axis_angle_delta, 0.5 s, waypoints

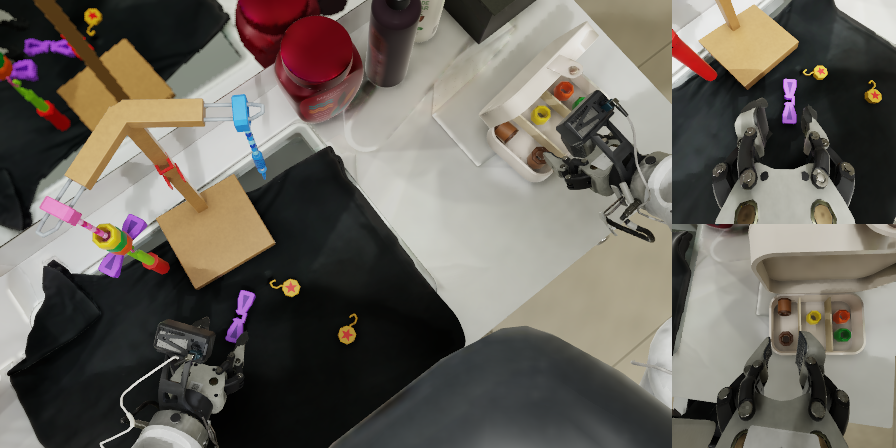R 259 -452 88, 72 9 -68, 12 -99 0, 35. L 341 97 45, 48 -66 -57, -78 -62 6, 44. Camera 211 -7 980, 17 -13 -98, -61 -79 0

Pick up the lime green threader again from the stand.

right position: 0.0 0.0 0.0; rotation: -0.43 0.89 0.13 0.1; gripper: 3.4
left position: 8.7 4.7 0.5; rotation: -0.68 -0.73 0.03 20.0; gripper: 4.4
